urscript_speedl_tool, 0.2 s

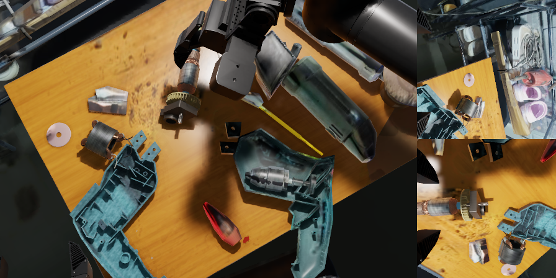R -11 938 274, -35 92 -18, -91 -30 28, 60. L -246 897 -4, -17 58 79, 98 0 21, 94. Camera 1037, 0 99 17, 100 0 0

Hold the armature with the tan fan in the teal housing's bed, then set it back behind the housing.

speedl(in_tool([-0.001, 0.013, 0.011, 0.06, 0.01, -0.05]), a=5) # right
rq_move(96) # right
speedl(in_tool([0.000, 0.000, 0.000, 0.00, 0.00, 0.00]), a=5) # left
rq_move(0) # left
